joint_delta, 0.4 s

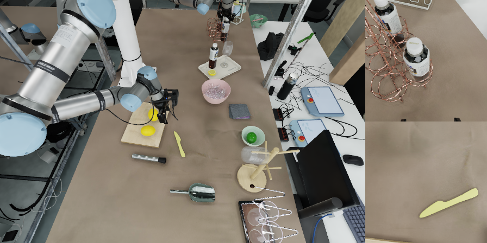R joints 40 -121 134 -59 106 62, 308 -520 205, 20 -1 -98, -2 -100 0, 88. L joints -60 -130 -90 -68 -104 -102, 675 432 249, 14 42 -90, 92 -39 -4, 60. Camera 442 -1123 1026, -5 58 -82, 100 7 -1

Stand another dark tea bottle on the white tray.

R500500500500500500499 L444478603522479375499
